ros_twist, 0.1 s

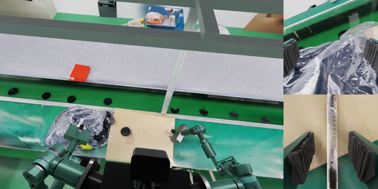R 416 -214 38, 21 32 -92, 88 -48 3, 38. L 360 463 242, 93 0 -36, -12 -94 -31, 80. Camera -87 26 1349, 56 4 -83, 11 -99 3

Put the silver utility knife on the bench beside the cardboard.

right_twist: {linear: {x: -0.006, y: -0.001, z: -0.014}, angular: {x: 0.00, y: 0.00, z: 0.00}}
right_gripper: {position: 0.036}
left_twist: {linear: {x: 0.000, y: 0.000, z: 0.000}, angular: {x: 0.00, y: 0.00, z: 0.00}}
left_gripper: {position: 0.080}
